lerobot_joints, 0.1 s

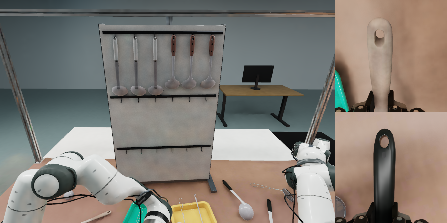R joints -18 60 -32 -59 27 106 -29, 607 -965 88, -10 2 -99, -29 -96 1, 24. L joints -38 26 -48 -125 27 114 -3, 74 92 90, 7 40 -91, -98 19 1, 20. Camera -394 -2 1057, 92 1 -38, 2 -100 0
{"right_j1.pos": -17.6, "right_j2.pos": 60.2, "right_j3.pos": -32.4, "right_j4.pos": -58.8, "right_j5.pos": 26.7, "right_j6.pos": 106.4, "right_j7.pos": -28.8, "right_grip.pos": 27, "left_j1.pos": -37.8, "left_j2.pos": 25.6, "left_j3.pos": -47.8, "left_j4.pos": -124.8, "left_j5.pos": 27.1, "left_j6.pos": 114.4, "left_j7.pos": -3.3, "left_grip.pos": 23}

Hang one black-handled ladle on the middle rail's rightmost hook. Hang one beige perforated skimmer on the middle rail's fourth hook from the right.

{"right_j1.pos": -17.2, "right_j2.pos": 59.1, "right_j3.pos": -32.4, "right_j4.pos": -60.4, "right_j5.pos": 26.8, "right_j6.pos": 106.6, "right_j7.pos": -29.0, "right_grip.pos": 0, "left_j1.pos": -37.8, "left_j2.pos": 25.0, "left_j3.pos": -47.8, "left_j4.pos": -124.9, "left_j5.pos": 26.9, "left_j6.pos": 114.1, "left_j7.pos": -3.0, "left_grip.pos": 0}
